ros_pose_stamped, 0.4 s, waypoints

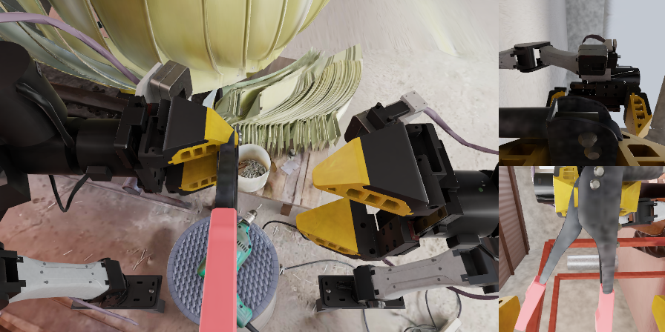R -1 -69 599, 1 100 -3, 0 -3 -100, 92. L 62 12 581, 0 -100 -3, 1 -3 100, 34. Camera -100 -5 835, 50 -2 -87, 0 -100 2
right_pose: {position: {x: -0.0005, y: -0.0689, z: 0.5985}, orientation: {x: -0.716, y: 0.003, z: -0.004, w: 0.698}}
right_gripper: {position: 0.0923}
left_pose: {position: {x: 0.0623, y: 0.0123, z: 0.5812}, orientation: {x: 0.717, y: 0.004, z: -0.005, w: 0.698}}
left_gripper: {position: 0.0340}

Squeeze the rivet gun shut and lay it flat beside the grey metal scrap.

right_pose: {position: {x: 0.0019, y: -0.0537, z: 0.6038}, orientation: {x: -0.710, y: 0.002, z: -0.003, w: 0.705}}
right_gripper: {position: 0.0933}
left_pose: {position: {x: 0.0622, y: 0.0123, z: 0.5812}, orientation: {x: 0.716, y: 0.003, z: -0.004, w: 0.698}}
left_gripper: {position: 0.0000}
